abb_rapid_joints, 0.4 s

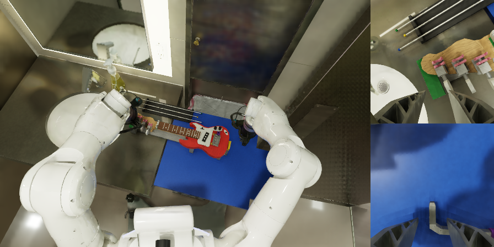R joints -146 60 102 -73 70 20 51, 488 -350 16, 3 -2 -100, 92 -38 3, 26. L joints -64 -89 84 -96 -132 28 -24, 524 166 171, 37 -3 -93, -65 -72 -24, 28. Camera 40 -39 1083, 44 -2 -90, -2 -100 1
T_ROB_R: MoveAbsJ [-146.2,59.6,102.0,-73.4,70.2,19.9,50.7], vmax, fine, tool0;
T_ROB_R: g_MoveTo 25.8;
T_ROB_L: MoveAbsJ [-64.3,-89.4,84.3,-96.0,-131.7,28.0,-23.9], vmax, fine, tool0;
T_ROB_L: g_MoveTo 27.9;

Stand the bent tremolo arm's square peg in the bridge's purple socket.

T_ROB_R: MoveAbsJ [-146.2,59.3,102.0,-73.6,70.4,19.6,50.3], vmax, fine, tool0;
T_ROB_R: g_MoveTo 0.0;
T_ROB_L: g_MoveTo 28.8;
